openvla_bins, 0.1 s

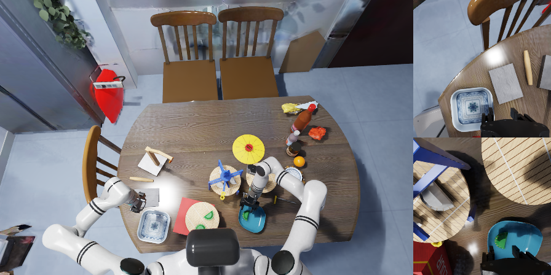R 198 346 1186, -12 71 69, 96 26 -10, 42. L -296 306 1110, 2 41 91, 28 -88 39, 42. Camera 1302, -2 -41 -91

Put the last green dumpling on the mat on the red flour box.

130 128 129 126 131 131 168 128 128 128 128 128 128 167
